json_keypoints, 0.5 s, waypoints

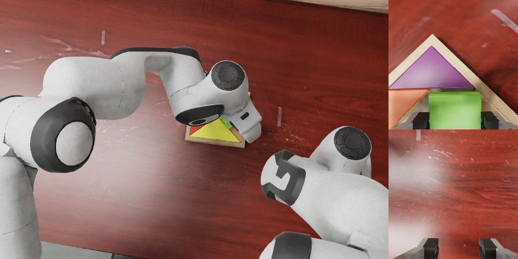R 413 -296 102, 0 0 -100, 8 -100 0, 39. L 563 -70 32, 9 -8 -99, -67 -75 0, 47. Camera 91 -64 1226, 33 6 -94, 19 -98 0
{"right": {"points": [413.4, -296.2, 221.9, 411.0, -266.5, 101.9, 415.9, -325.7, 101.9]}, "left": {"points": [552.4, -60.8, 151.1, 540.3, -95.4, 32.0, 584.9, -45.3, 31.8]}}

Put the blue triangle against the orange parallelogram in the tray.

{"right": {"points": [413.4, -296.3, 222.1, 410.8, -265.6, 102.2, 415.8, -326.5, 102.0]}, "left": {"points": [553.6, -60.5, 150.0, 536.4, -100.7, 30.9, 591.1, -39.5, 30.6]}}
